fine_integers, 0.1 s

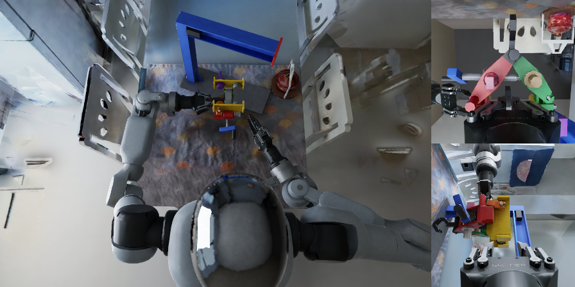R 384 -78 294, 87 50 0, 0 0 100, 43. L 475 6 242, -1 -100 4, 100 -1 0, 10. Camera -8 28 1217, 31 1 -95, 2 -100 -1
38411,-7770,29433,9166,15832,15821,4337,47455,642,24173,11836,11742,-12323,994

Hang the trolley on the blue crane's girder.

39640,-7108,29325,9175,15827,15822,4386,47490,647,24201,11792,11755,-12313,0
